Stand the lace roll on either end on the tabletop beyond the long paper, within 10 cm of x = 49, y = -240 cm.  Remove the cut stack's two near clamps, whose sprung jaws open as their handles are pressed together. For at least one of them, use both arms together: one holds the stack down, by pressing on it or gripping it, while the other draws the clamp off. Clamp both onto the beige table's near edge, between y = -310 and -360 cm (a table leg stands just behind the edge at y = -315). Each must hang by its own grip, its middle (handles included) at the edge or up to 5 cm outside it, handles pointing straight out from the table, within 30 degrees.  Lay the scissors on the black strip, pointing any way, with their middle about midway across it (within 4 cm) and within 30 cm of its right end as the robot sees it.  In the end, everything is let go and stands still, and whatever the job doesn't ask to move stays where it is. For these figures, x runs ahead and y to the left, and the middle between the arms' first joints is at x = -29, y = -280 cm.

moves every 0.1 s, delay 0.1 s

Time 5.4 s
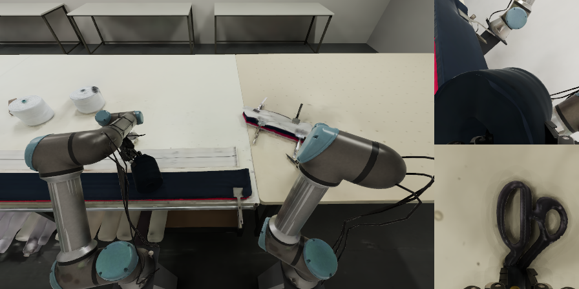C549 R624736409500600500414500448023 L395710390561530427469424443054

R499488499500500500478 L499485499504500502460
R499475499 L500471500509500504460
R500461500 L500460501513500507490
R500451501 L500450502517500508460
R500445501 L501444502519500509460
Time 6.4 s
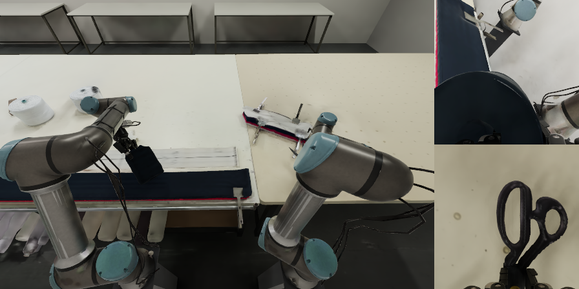C549 R624719408500600500414500448023 L395690391556552436477435427041

R500493501 L500494499
R500495501 L500497499
R500496501 L500498499
R500497501
R500498501
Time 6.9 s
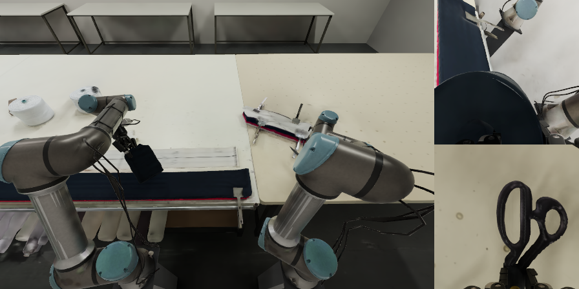C549 R624717408500600500414500448023 L395689391556553436478436427041

hold
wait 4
R489501497500499500490 L501498507503500502490
R478500495500498500490 L501495513506500505490
R453500489500495500490 L502490529512499510490
R431500485500493500490 L502484542518499515490
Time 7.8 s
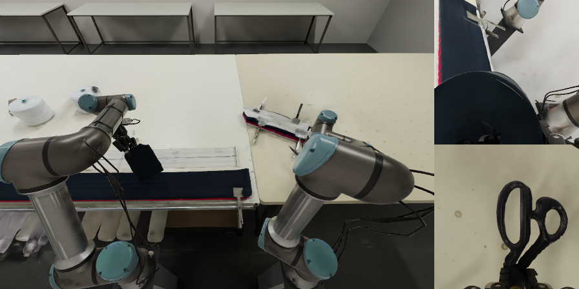C549 R622717408500600500415500448023 L395689392555555437479437425041

R413500481500491500490 L503481553522499519490
R402500478500490500490 L504479561525498522490
R396500476500489500490 L504481567526498523490
R393500475499489500490 L505484571526498524490
R391500475499488500490 L505491576526498523490
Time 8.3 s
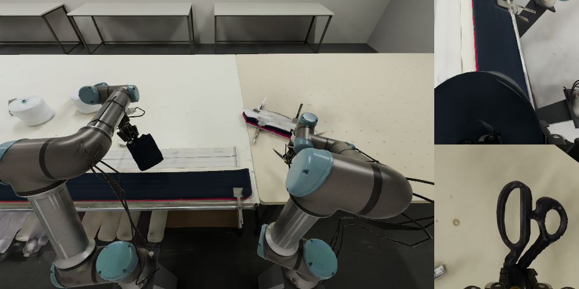C549 R596716403500600500420500440023 L396684407542577452490452413041

R391501475499488500490 L505496580525498523490
R390501474500488500490 L506505585525499522490
R390501474500489500490 L506512590524499521490
R390501474500489500490 L507522594523499520490
R390500474500489500490 L507528596522499519490
